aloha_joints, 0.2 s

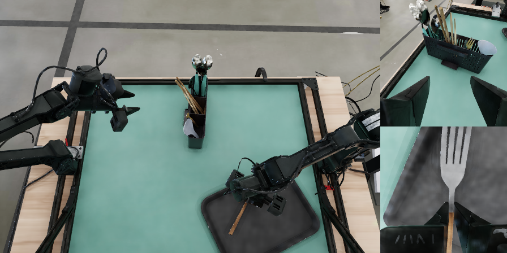R joints 20 95 55 -38 -5 141, -125 -166 53, -15 16 -98, -52 -85 -6, 6. L joints 40 53 41 -26 14 10, 156 206 221, 30 -75 -58, -93 -38 1, 50. Camera -298 21 1016, 42 0 -91, 0 -100 -1
[0.694, 0.922, 0.724, -0.452, 0.246, 0.171, 0.63, 0.343, 1.664, 0.966, -0.663, -0.085, 2.468, 0.08]

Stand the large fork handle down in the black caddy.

[0.694, 0.922, 0.724, -0.452, 0.246, 0.171, 0.63, 0.312, 1.648, 0.970, -0.629, -0.063, 2.341, 0.00]
